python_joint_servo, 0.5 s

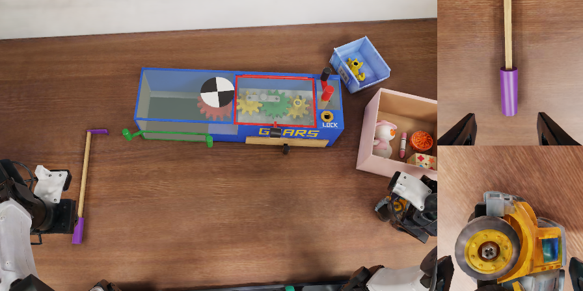R joints -51 93 49 -50 -14 -104, 180 -405 44, 14 21 -97, 80 -60 -2, 88. L joints 34 77 46 -54 4 36, 191 365 89, 10 -1 -99, -3 -100 1, 45. Camera 28 23 885, 37 -1 -93, -5 -100 -1
right.servo_j([-0.884, 1.624, 0.857, -0.876, -0.245, -1.822])
right.gripper.move(0.088)
left.servo_j([0.601, 1.348, 0.805, -0.943, 0.066, 0.635])
left.gripper.move(0.045)

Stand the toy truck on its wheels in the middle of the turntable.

right.servo_j([-0.865, 1.658, 0.813, -0.793, -0.258, -1.811])
left.gripper.move(0.046)
